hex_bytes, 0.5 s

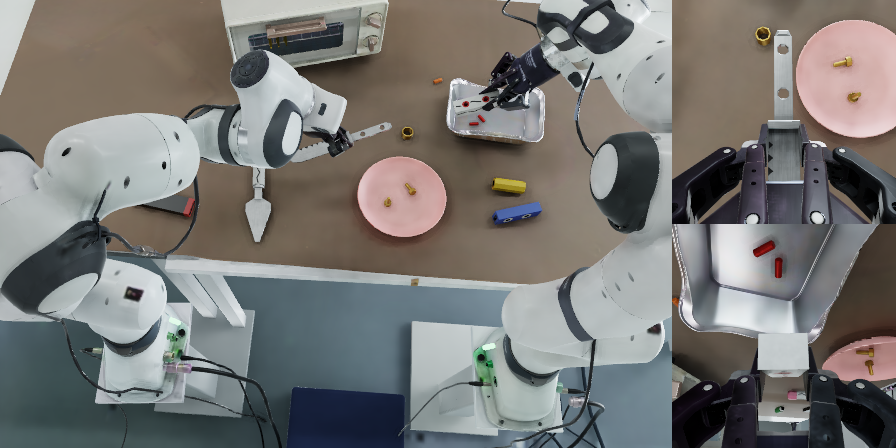R 355 1005 718, -56 83 -5, 11 2 -99, 31. L 34 982 600, 45 88 17, 34 0 -94, 30. Camera 1111, 2 92 38, 100 -2 0

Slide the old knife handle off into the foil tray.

9617C68CE83B84F834FEE800800800800800800FF7
